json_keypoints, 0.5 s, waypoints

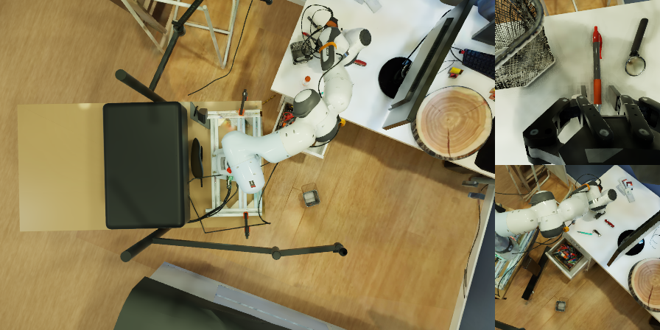R 389 578 17, -38 22 -90, 53 85 -2, 38. Camera 49 -12 1982, -2 0 -100, 100 -3 -2
{"arm": {"points": [433.8, 551.8, 124.9, 373.3, 553.2, 17.3, 403.9, 602.5, 16.4]}}

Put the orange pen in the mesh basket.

{"arm": {"points": [434.2, 552.4, 124.0, 375.4, 554.3, 15.5, 405.9, 603.1, 15.2]}}
